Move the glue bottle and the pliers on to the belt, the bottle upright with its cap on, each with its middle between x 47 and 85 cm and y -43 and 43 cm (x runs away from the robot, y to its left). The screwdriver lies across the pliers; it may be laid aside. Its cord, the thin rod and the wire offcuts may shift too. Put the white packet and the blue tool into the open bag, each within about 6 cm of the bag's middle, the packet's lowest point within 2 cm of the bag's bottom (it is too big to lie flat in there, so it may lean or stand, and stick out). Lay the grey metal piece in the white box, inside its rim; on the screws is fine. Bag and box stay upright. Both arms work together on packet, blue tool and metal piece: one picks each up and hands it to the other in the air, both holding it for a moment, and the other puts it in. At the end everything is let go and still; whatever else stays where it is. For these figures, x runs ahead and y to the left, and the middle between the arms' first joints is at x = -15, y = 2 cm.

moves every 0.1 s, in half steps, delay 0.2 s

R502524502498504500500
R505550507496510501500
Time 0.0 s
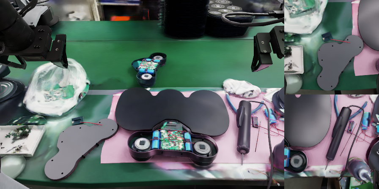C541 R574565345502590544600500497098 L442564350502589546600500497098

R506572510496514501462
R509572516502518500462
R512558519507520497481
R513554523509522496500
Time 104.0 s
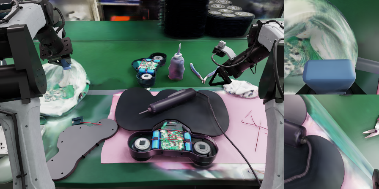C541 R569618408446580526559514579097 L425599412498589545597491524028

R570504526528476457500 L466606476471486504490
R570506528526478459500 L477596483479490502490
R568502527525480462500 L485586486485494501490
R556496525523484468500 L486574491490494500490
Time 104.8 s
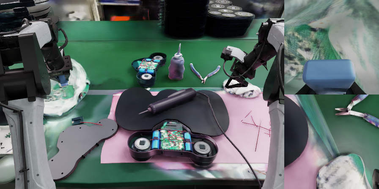C541 R584620411462587533543485589097 L419618412491594532595498532028

R538490521516492481500 L489562483488496499490
R529492517512494484500 L489556483490496500490
R523490515511496486500 L490558481488496499490
R521488515511498488500 L490558479488496499490
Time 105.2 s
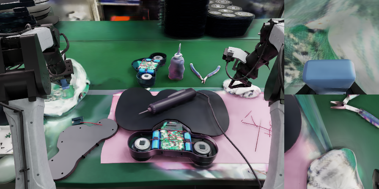C541 R587620413466587535538479590097 L418623412490594533595498532028

R522486513511498488500 L490552481488496499490
R522484513511498488500 L490552479488496499490
R518486510508498490500 L491546477486496499490
R515486507508500493500 L493544478486496499490
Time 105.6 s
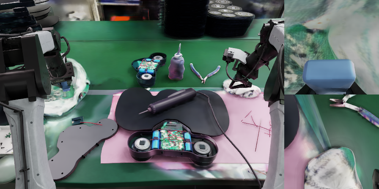C541 R587621413467588535537478590097 L418626412490594533595499532028

R509486506505500495500 L493542478486496499490
R503486505 L493542478486496499490
R500488500 L493542478486496499490
R498488502 L495536478488496499490
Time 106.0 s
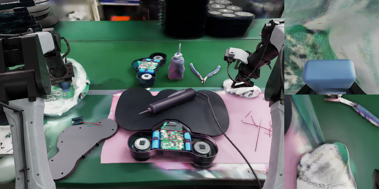C541 R590621414470588537535474590097 L418626412490594533595499533028

R498488502 L496524481490496498490
R498488500 L499512485494498499490
R498488502 L500506490
R498488500 L502502492
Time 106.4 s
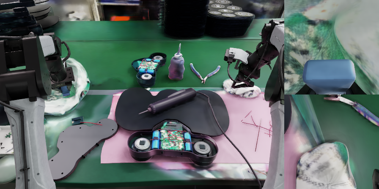C541 R590621414470588537535474590097 L417631411490595529594500534028

R498488500 L501498494
R498488500 L501496496
R498488500 L501496496
R498490500 L501496496
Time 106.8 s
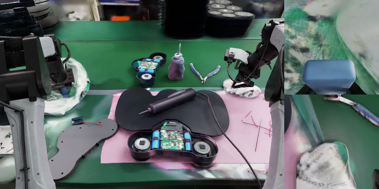C541 R590621414470588537535474590097 L417632410490595528594500535028

R498492500 L501496496
R498496500 L500496498
L500496498
R498504500 L500496498
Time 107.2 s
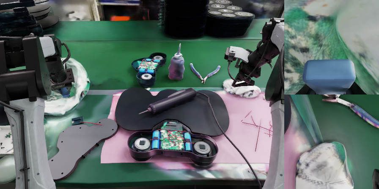C541 R590619414470587538535473589097 L417632410490595528594500535028

R498504500 L500496500
L500496500
L500496500
L500496500
L500496500
L500496500
hold
R502514500 L500496500
R506524501502500500500
R508538502
R512550503
R513530507
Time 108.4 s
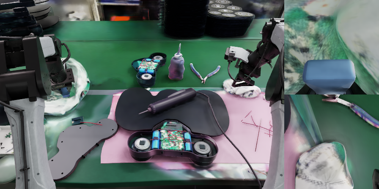C541 R590621414470588538535473590097 L417632410490595528594500535028

R514526509507498497500
R511532505506498499500
R508538502
R508528502
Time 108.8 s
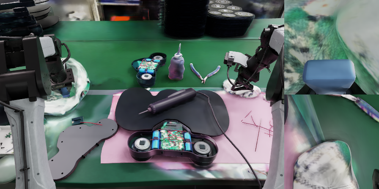C541 R591625415470588538535473590097 L417632410490595528594500535028

R508514508506500499500
R507516506
R504524501
R504526499
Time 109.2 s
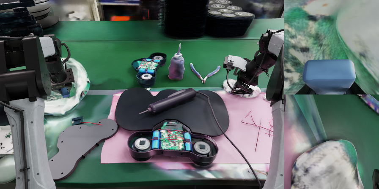C541 R591629415471588538535473590097 L417632410490595528594500535028

R506522501
R505514503
R505508503
R504510501
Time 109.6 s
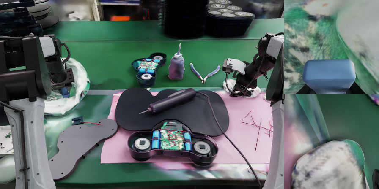C541 R591632414471588538535473590097 L417632410490595528594500535028

R504510499
R505510497
R503510497
R502506498
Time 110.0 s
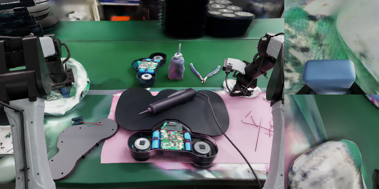C541 R591632415471587539535472590097 L417632410490595528594500535028

R502504498
R502504498
R502504500
R502504500
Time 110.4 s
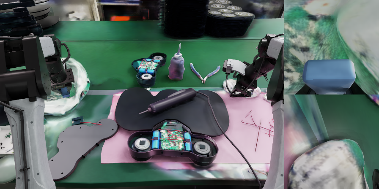C541 R591633415470587539535472589097 L417632410490595528594500535028

R502504500
R502504500
hold
R502504500
hold
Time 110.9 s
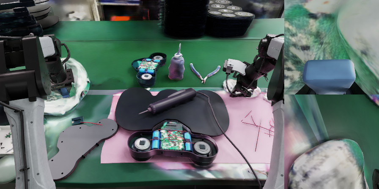C541 R591633415470587539535471589097 L417632409490596527594500535028

R502504500
R502504500
R502504500
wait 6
R502502500500500500467 L502498502500500500526
R502502500500500500467 L502496500500500500526
R500502498498500500482 L502496500500500500518
R497506497498500502486 L502496502
R495504497498500502486 L501474504504500501500
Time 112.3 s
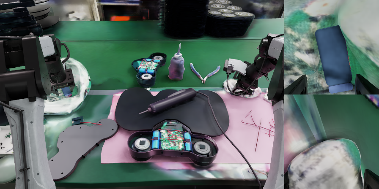C541 R592632415470587540534470589078 L417631409490596527594500535053

R495504497498500502486 L501452506510500502500
R496468501504500499490 L500422510518500504500
R497432503511500496490 L501402513521500505500
R492386507522500495490 L504400509521502505500
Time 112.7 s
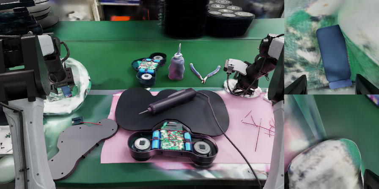C541 R592632415471587540534470589078 L417628409489595529594500535053

R488340508530500492490 L508408508520502504500
R488346508530500494490 L507448504512502501500
R469356503531500501490 L523468499507506497500
R448388495526500512490 L536478494501508494500
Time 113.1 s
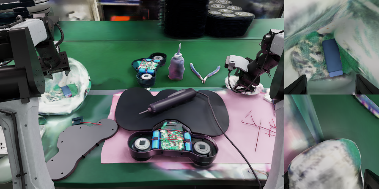C541 R592624415472585544534466588078 L417610410486590541594499535053

R427408486522500521490 L549478490500512492500
R431418497522498521490 L545482491500510492500
R424402502528496523490 L555482492502512490500
R420390503531496525490 L562482489500514490500
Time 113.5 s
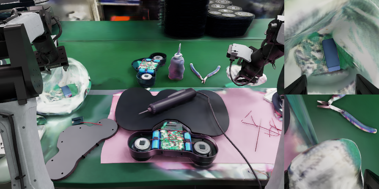C541 R588614412471582550536461585078 L418605409487589543594498534053

R411382495531498527490 L567482486501516488500
R424390500530498523490 L557486492500514490500
R422388499531496525490 L557486492501514488514
R421390495531496527490 L559486491501514488514
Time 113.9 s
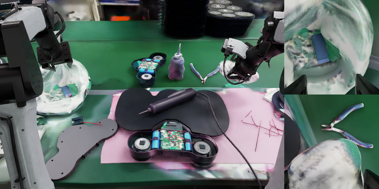C541 R579606411464576555539459582078 L425600407492589544596494529053

R412392489530496529490 L566482488499516487508
R424398491529496525490 L559486491500514490500
R420390492531496525490 L559484491501514488500
R420388492531496527490 L560480489501514488500
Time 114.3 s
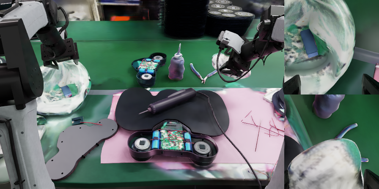C541 R570599409458568560543457579078 L431596405497589545597491524067

R413386487530496529490 L565480486499516487500
R424394489529494527490 L558486488499514487500
R421396487531492527490 L560484489501514488500
R416402481530492531490 L562480489501514488500
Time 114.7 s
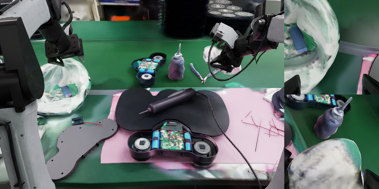C541 R560591407452559565547455576078 L438592402502589546597488519067

R405404475530490533490 L569476486501516486500
R416408479528490529490 L559482491501514488500
R416414481530488531490 L562484489501514488500
R413426479531486534490 L564482490501514486500
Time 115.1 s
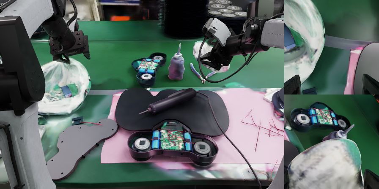C541 R549586405445550567551457574078 L445588400508589546598484513067

R400438472529482537490 L575480486502516484500
R392444470529478537490 L580482483500518484500
R396442469530476539490 L582486481500518484500
R401442468532476540490 L582492479498518483500
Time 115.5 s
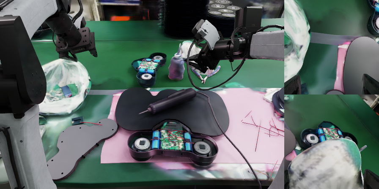C541 R537586402436539567554460575078 L452584398514588546598480507067

R430436474530482531490 L560500487497512485500
R429444476528480529490 L560504487497512485500
R426458475526476530490 L563506485495514485500
R411482468522472531490 L576504482496516483500
